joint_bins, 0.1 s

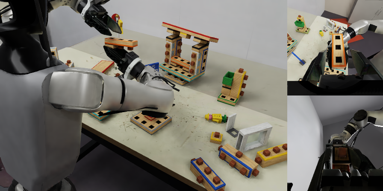R joints -71 -35 79 26 -78 29 -65, 288 54 221, -6 90 43, -97 -15 18, 31. L joints -94 68 -55 12 -72 47 -63, 301 43 269, 3 -89 -45, -97 -14 21, 49. Camera -253 -467 541, 67 49 -55, 59 -81 0

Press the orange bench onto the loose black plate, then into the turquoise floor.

128 128 128 128 128 128 128 0 129 128 128 128 128 128 128 157
